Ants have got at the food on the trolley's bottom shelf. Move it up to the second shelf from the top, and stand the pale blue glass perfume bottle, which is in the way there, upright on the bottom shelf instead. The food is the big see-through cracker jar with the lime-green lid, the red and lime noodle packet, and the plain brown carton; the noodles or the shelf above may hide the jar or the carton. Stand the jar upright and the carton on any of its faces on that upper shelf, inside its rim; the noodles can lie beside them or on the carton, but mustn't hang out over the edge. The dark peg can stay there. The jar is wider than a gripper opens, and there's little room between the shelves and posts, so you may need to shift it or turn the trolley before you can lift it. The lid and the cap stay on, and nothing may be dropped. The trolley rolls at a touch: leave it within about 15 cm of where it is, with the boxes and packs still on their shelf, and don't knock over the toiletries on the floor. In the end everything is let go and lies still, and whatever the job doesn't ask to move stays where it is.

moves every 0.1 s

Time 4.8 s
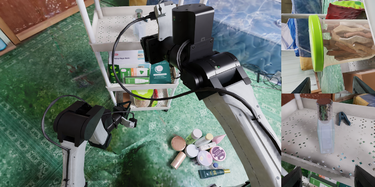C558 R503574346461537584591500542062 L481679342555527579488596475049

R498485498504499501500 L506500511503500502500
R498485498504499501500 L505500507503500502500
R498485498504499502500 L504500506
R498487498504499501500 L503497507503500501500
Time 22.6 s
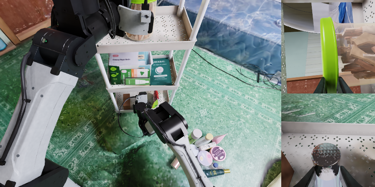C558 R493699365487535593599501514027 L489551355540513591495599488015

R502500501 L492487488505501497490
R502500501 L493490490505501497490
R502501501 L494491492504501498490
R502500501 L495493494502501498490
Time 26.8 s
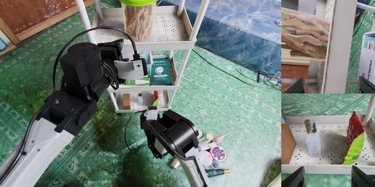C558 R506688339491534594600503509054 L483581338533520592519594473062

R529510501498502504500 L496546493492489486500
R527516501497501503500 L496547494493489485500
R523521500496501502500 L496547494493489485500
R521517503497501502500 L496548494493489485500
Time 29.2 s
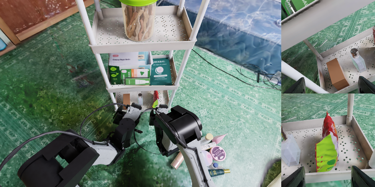C558 R518691343495532595600509502054 L480659330503529596590540485062

R499503497 L490553490495488487500
R499503497 L491552492497487486500
R500503497 L490549493496488487500
R500503497 L489548495497488488500
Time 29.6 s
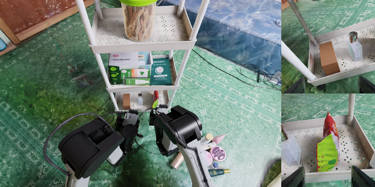C558 R518691343495532595600510502054 L478676328497533594597524495062

R500503497 L490543500499487487500
R500503497 L490546503499487487500
R500503497 L492532502499490490500
R500503497 L491530508499492491500
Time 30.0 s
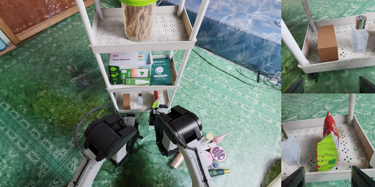C558 R517691343495532595600510502054 L477689329492535593599512504062

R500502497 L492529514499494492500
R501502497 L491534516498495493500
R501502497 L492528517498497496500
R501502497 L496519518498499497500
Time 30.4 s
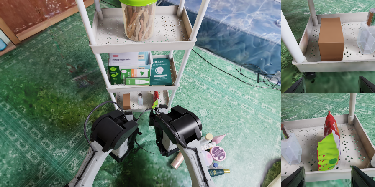C558 R517691343494532594599510503054 L475696334489536593599505510062

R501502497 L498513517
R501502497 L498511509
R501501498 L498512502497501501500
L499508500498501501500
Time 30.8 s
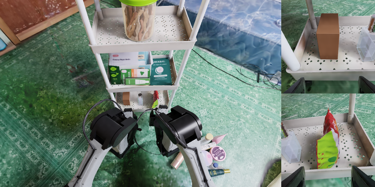C558 R517692342494533594600509503054 L475696338490536593599502510062

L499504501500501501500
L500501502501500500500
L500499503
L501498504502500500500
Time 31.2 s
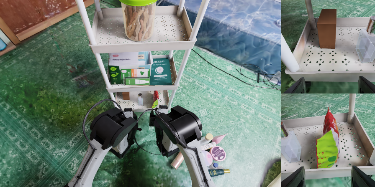C558 R517692342494533594600509503054 L475696339490535593600502510062

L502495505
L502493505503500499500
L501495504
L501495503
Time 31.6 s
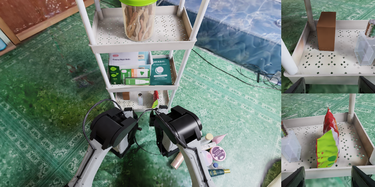C558 R518692342494533594600509503054 L476695339491534594600500510062

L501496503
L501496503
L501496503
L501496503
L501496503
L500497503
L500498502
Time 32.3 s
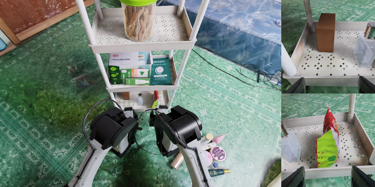C558 R518692342494533594600509503054 L476694340491533594600500510062

hold
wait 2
R501498500499500494510 L497506504499496503500
R503496501499500488510 L495512508497491504500
R503500509499500489506 L493518520496491504500
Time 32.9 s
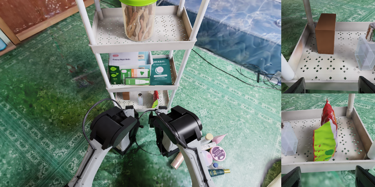C558 R518695341495538592600504503064 L477695343488534593599502512062

R502503518501501492500 L492520528497491502500
R500503521502501495500 L490520525498493501500
R501504525502501497500 L487522525497495501500
R502512524499501497500 L487522528496496501500
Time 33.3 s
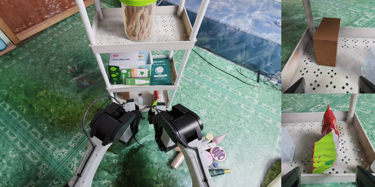C558 R518694346497537593600501503065 L476697352482533593598502518062

R501512523 L489521527496497501500
R499510526 L488520529496498501500
R499511529 L488523528496499502500
R500511523 L489522520496500502500
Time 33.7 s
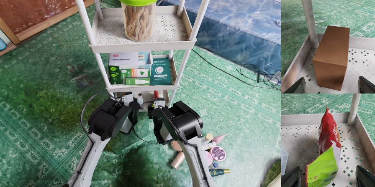C558 R518697355498538593600500502065 L472698366478533592597500524062

R500510521 L490522518495502502500
R499510520 L494522516495503502500
R499509518 L496521514495503502500
R499506517501499498500 L497519511496503502500
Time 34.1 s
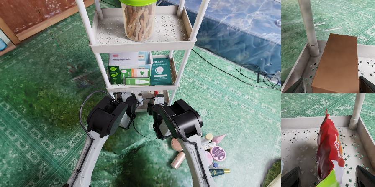C558 R518699361498538593600500502065 L470699373478533592597500523062

R499505516 L498518509496504502500
R499505513501499498500 L498518506496503502500
R500505508 L498519501495503502500
R501507504 L499520497495502502500
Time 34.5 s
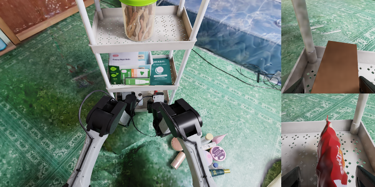C558 R517698364498537593600500502065 L470699376479532592597500522062

R501507503 L500517496496502502500
R501507503 L500513497497501502500
R501506503 L500510497498501502500
R501506503 L501508498
R501506503 L503505499499502501500
R501506503 L504502499
R501506503 L504503499
R501506503 L503503499
R501506503 L504503499
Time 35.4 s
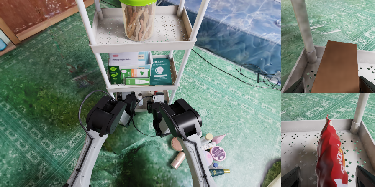C558 R517699364498537593600500502065 L470699376479532592598500522062

R501505503 L504503499
R500502502 L504503499
R500499502 L504503499
R499499502 L503503499
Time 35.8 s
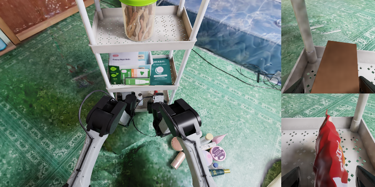C558 R518700364498538593600498503065 L470699376479532592598500522062

R499499502 L503503499
L502503499
L501503499
L501503499
L501503499
L501503499
L501503499
L501503499
L500502499
L500502499
L500502499
R500499500500500500495 L500502499500500500495
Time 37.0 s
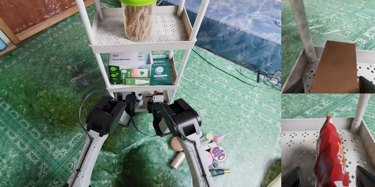C558 R518700365498537593600498503065 L470699376480532592598501521062

R500499500500500500495 L499502499500500500495
R500500500500500500490 L499502499500500500490
R500500500500500501490 L499502499500500500490
R500500500500500500490 L500502499500500500490
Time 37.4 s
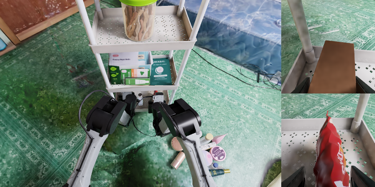C558 R518700365498537593600498503051 L471699376481532593598500520049

R500500500500500500490 L499503499500500500490
R500500500500500500490 L499503499500499500490
R500500500500500500490 L499503499499499500490
R500500500500500500490 L498503499499499500490
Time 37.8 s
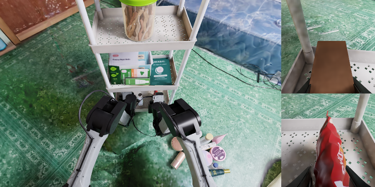C558 R518700365498537593600498503036 L471699376481532593598500520041

R500500500500500500490 L498503499500499500490
R500500500500500500490 L498503499500499500495
R500500500500500500490 L499503499499499500495
R500500500500500500490 L499503499499499500495
